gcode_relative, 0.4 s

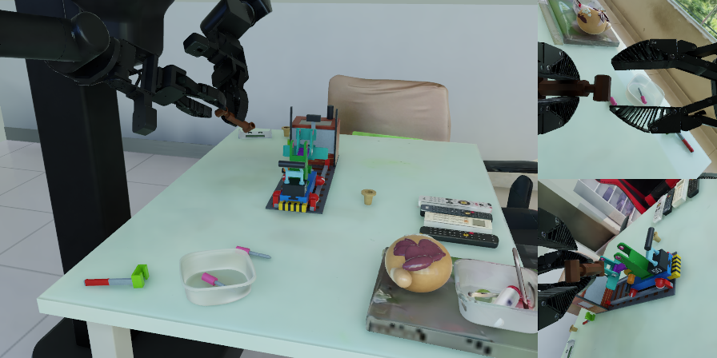R 207 -52 278, 52 70 -49, -83 28 -48, 44. L 239 -4 244, 35 -70 -63, -78 16 -61, 20. Camera 648 -1114 556, -26 89 -37, 96 28 0

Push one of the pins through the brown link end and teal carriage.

T1 G91 G1 X7.6 Y-26.8 Z-25.4 A-11.4 B-3.5 C9.9 S38.2
T2 G91 G1 X6.1 Y6.3 Z0.1 A1.4 B-3.6 C-6.0 S0.0
